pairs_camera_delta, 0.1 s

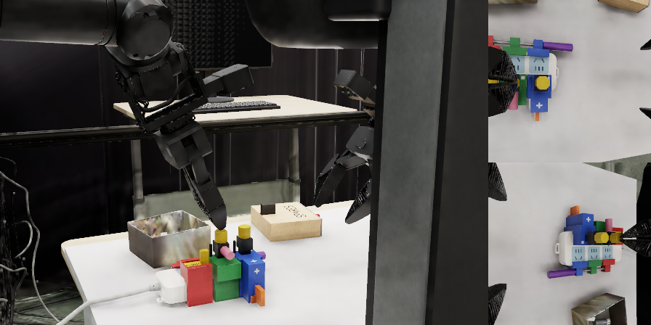R 139 91 998, -57 82 -6, -39 -20 90, 92. L -38 90 914, 37 86 35, 38 20 -90, 0. Camera 400, 0 -98 -21

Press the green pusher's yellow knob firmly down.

L: position x=-3 y=+7 z=-4 rotation rx=-0.3 ry=+0.1 rz=+0.1
